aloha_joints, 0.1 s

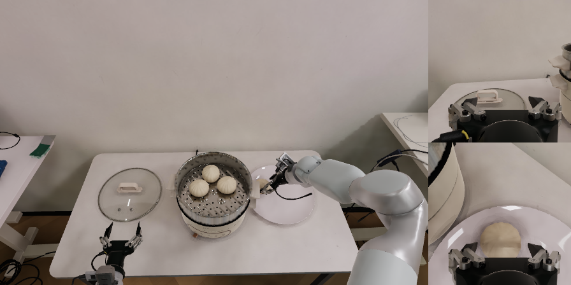R joints 22 51 -102 56 82 -11 -29, 647 -268 41, 34 37 -87, 74 -67 0, 89. L joints 102 -84 -33 -120 -5 4 -4, 413 272 165, 97 7 -24, 5 -100 -6, 90. Camera 13 -37 1001, 68 0 -73, -1 -100 0
[1.780, -1.458, -0.568, -2.094, -0.079, 0.064, -0.075, 1.00, 0.389, 0.898, -1.781, 0.975, 1.434, -0.196, -0.511, 0.99]

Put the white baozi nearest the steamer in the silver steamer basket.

[1.780, -1.458, -0.568, -2.094, -0.079, 0.064, -0.075, 1.00, 0.369, 0.918, -1.776, 0.949, 1.441, -0.190, -0.514, 1.00]
